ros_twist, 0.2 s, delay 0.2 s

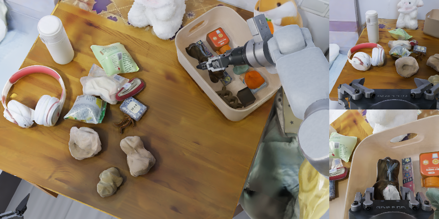R 702 -105 66, 21 60 -77, 59 -71 -39, 53. L 302 347 188, 79 -20 -58, -24 -97 0, 102. Camera 148 -17 1156, 35 2 -94, 5 -100 0

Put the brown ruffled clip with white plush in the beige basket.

right_twist: {linear: {x: 0.000, y: 0.000, z: -0.033}, angular: {x: 0.00, y: 0.00, z: 0.00}}
right_gripper: {position: 0.013}
left_twist: {linear: {x: 0.000, y: 0.000, z: 0.000}, angular: {x: 0.00, y: 0.00, z: 0.00}}
left_gripper: {position: 0.102}
